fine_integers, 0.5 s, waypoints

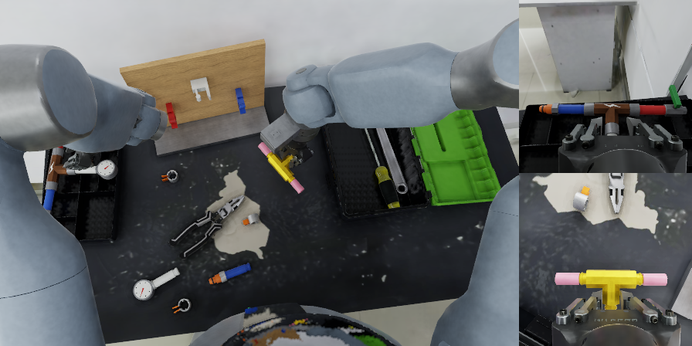R 445 -94 64, 0 7 -100, 84 53 3, 24. L 496 408 109, 9 70 -70, 99 -12 0, 36. Camera 111 15 940, 34 -4 -94, -12 -99 0
44534,-9444,6424,-14958,-27212,-875,2392,49608,40849,10905,-18775,-16653,-7851,3562

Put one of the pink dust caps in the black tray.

42003,-6968,8741,-6631,-30358,-2725,0,49590,40875,10918,-18773,-16649,-7854,3635
